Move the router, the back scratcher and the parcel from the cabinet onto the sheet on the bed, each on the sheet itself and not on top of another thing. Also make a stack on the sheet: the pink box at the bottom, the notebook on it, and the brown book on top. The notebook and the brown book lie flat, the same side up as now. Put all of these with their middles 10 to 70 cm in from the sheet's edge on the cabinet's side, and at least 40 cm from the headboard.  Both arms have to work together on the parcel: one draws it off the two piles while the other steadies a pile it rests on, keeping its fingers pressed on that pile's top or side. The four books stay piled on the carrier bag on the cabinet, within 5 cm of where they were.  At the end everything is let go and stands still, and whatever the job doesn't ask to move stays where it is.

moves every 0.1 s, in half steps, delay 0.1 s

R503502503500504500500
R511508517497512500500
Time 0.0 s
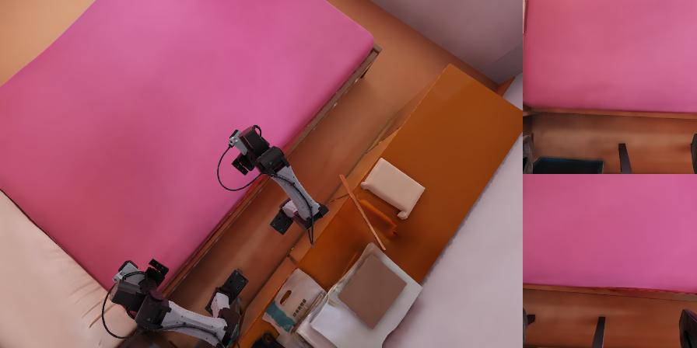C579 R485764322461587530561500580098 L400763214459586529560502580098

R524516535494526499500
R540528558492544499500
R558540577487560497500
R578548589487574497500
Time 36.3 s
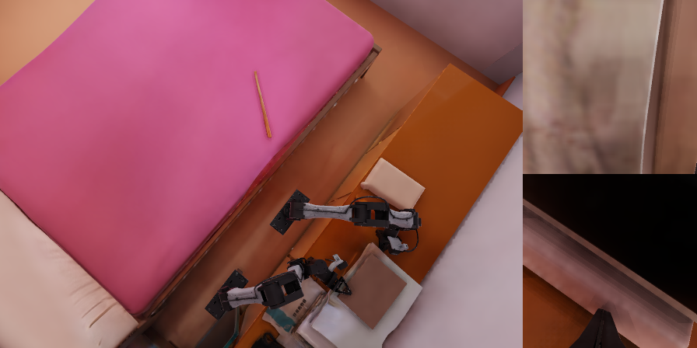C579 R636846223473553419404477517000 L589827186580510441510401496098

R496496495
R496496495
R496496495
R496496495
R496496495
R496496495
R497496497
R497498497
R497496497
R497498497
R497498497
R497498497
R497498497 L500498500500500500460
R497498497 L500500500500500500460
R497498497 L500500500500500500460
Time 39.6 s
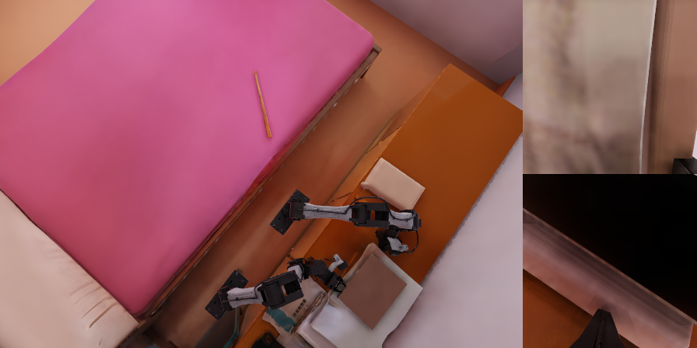C579 R636845222472552419404476518000 L589826186580509441508400494054

L484482506
L484480508
R501504502 L482476510
R501504502 L479468512496502498490
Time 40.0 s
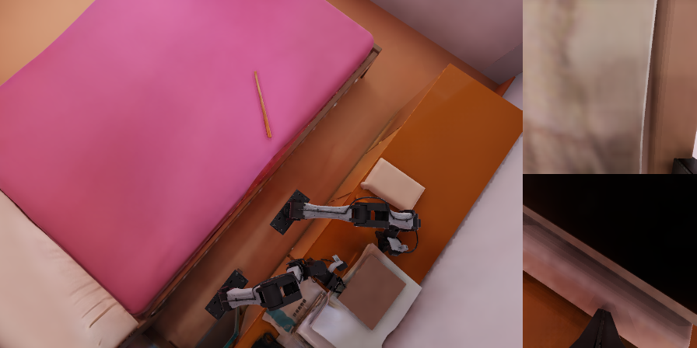C579 R635845221472551419405475518000 L588825186581510442509401494054

R503504503 L476458515495502497490
R504506505 L476446518493502495490
R505506506 L474432519492502494490
R505506506 L475422520491502489490
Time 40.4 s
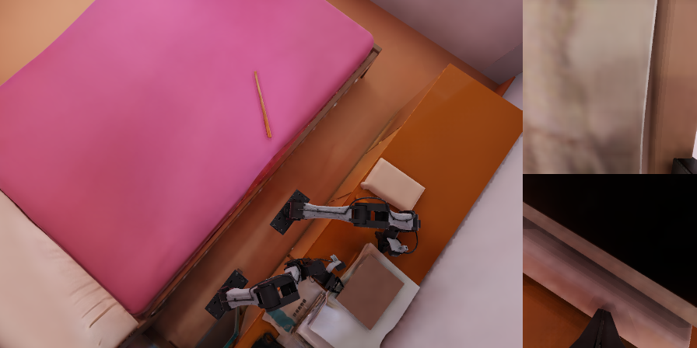C579 R635844221471551419405475518000 L585823186581511442510401495054

R505506506 L478418521491504486490
R505506506 L483420517494504484490
R505506506 L486418514498504481490
R505506506 L487416513499504480490
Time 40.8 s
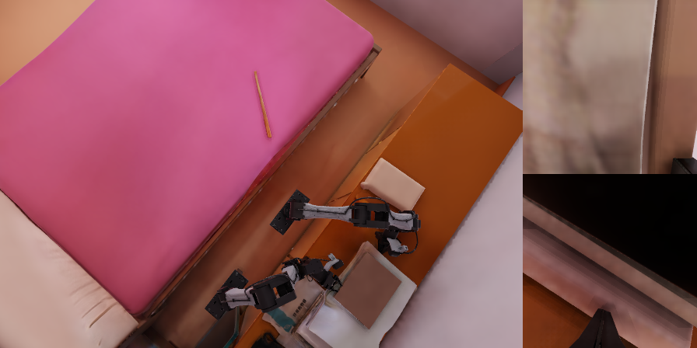C579 R635844221472551419405476518000 L583820188581511442513401500053

R504506505 L487416513499504477490
R502504506 L487414513502504475490
R502504506 L489414512504504473490
R502504506 L489412512506504472490
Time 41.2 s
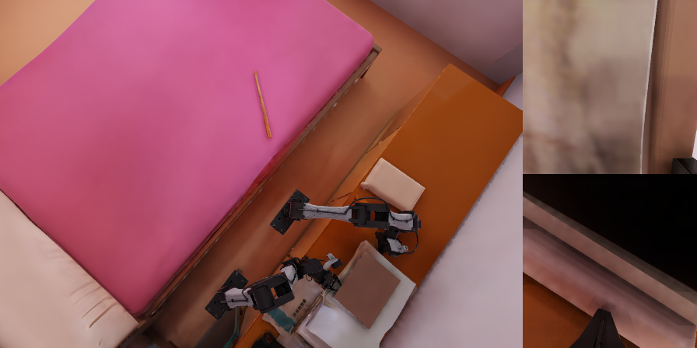C579 R635845221472551419405477518000 L582818188581510442515401503053

R502504506 L490410513506504469490
R502504506 L492412512509504470490
R502502506 L493414511509504470490
R501502504 L495416509510504468490
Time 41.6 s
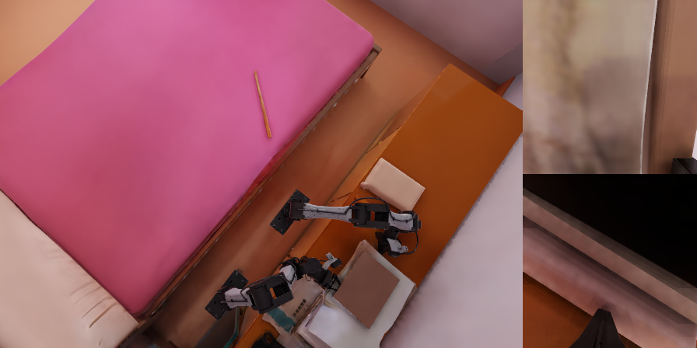C579 R635845221472552419405477518000 L581817189581510442516401505053

R501500504 L495418509510504468490
R501500504 L495418509512504467490
R501500504 L495418509512504467490
R503500503 L498422507512504467490
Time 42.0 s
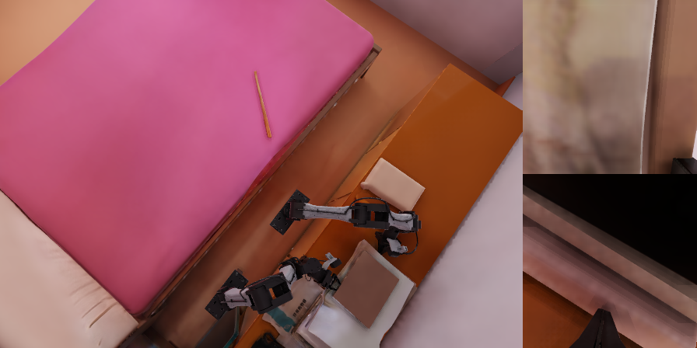C579 R635845221472552420405477519000 L581816189581510442517402507053

R503500503 L501428504515504467490
L504434499518504465490
L505438496518504465490
L505442496518504465490
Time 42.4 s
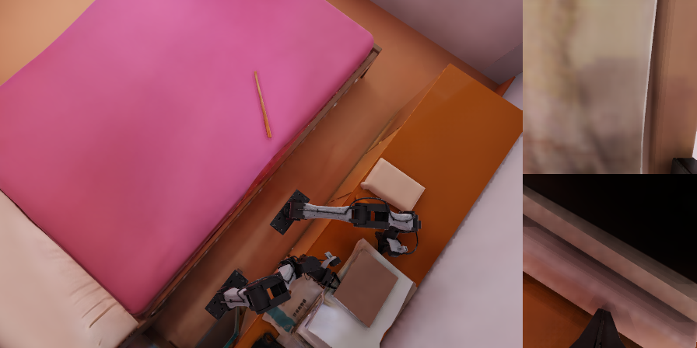C579 R635845221472552420405477519000 L580814190581509442518402509053

L505446496519504466490
L505448496517504468490
L505450496516504469490
L504452499516502469490
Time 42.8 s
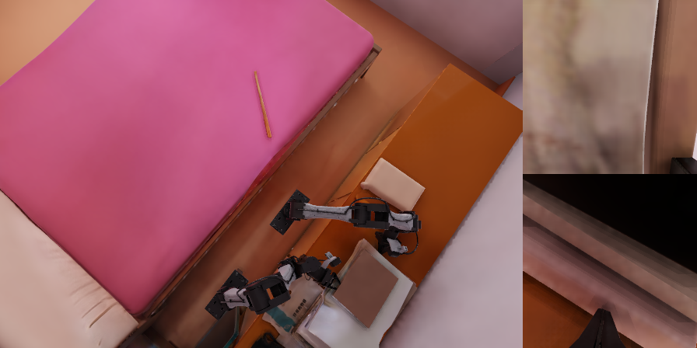C579 R635845221472552420404477519000 L580813190581508441516402509053

L506452501516502472490
L506458501514500476490
L507466502510500481490
L507474502507498484490
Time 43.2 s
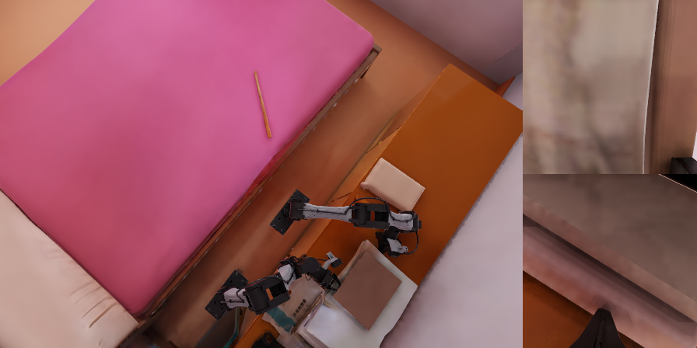C579 R635845221472552420404477519000 L580809190580504440508400504052

L507484505504498489490
L505492506502498493490
L505498506
L503502503
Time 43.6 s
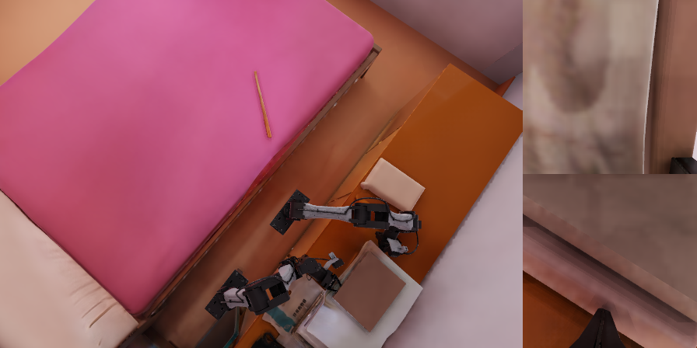C579 R635845221472552420404477519000 L580807190580502440503400501052

L501504502
L501506502
L501506502
L503506503
L503506503
L501504502
L501504502
L501504502
L501504502
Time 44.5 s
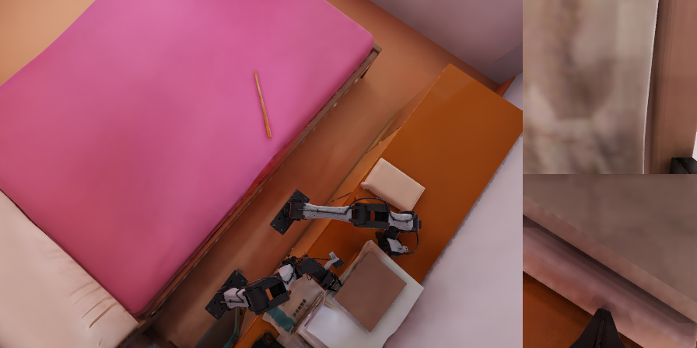C579 R635845221472552420404477519000 L580807190580501440503400501052

L501504502
L500504500
hold
hold
